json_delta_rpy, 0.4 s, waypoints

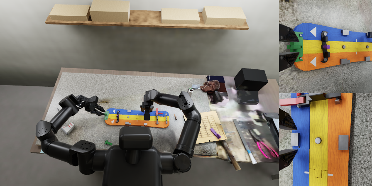R 485 -69 43, 17 0 -98, 1 100 0, 43. L 434 292 79, -1 -57 -82, -100 1 1, 22. Camera -151 -37 1344, 53 2 -85, 5 -100 0

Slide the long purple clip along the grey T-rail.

{"right": {"position": {"x": -13.6, "y": -78.2, "z": 70.8}, "rotation": {"roll": -2.4, "pitch": -0.9, "yaw": -17.6}, "grip": 0.43}, "left": {"position": {"x": -0.3, "y": 4.2, "z": 10.4}, "rotation": {"roll": 0.1, "pitch": -0.1, "yaw": 0.1}, "grip": 0.23}}
